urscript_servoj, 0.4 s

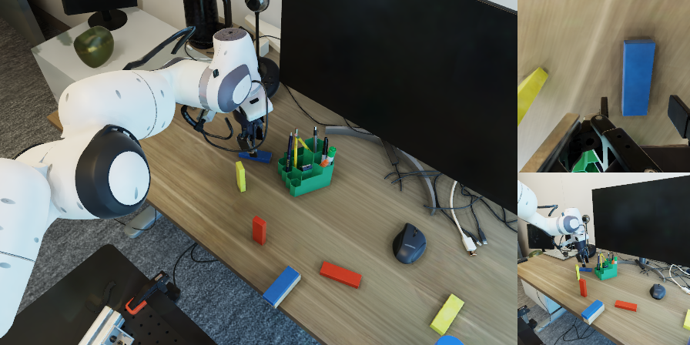R joints 33 72 -24 -51 16 122 81, 757 250 53, 10 -13 -99, 89 45 3, 60. Camera 204 -279 887, 46 43 -78, 69 -73 0
servoj([0.5710, 1.2651, -0.4209, -0.8850, 0.2792, 2.1360, 1.4117])
rq_move(82)

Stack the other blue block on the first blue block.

servoj([0.5666, 1.2781, -0.4182, -0.8605, 0.3133, 2.1321, 1.4010])
rq_move(83)
